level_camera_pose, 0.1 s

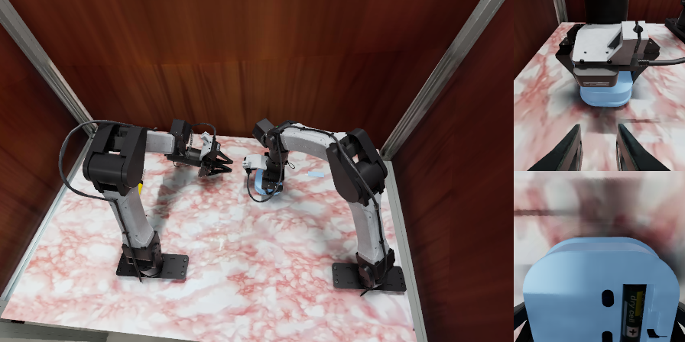R 45 818 489, -13 99 -3, 8 4 100, 96. L -95 757 510, 94 34 -5, -5 -2 -100, 30. Camera 849, 0 84 54, 100 0 0
R511704372487599497508504600096 L476689378594534495495498400030

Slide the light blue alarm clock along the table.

R511706372487599497507504600091
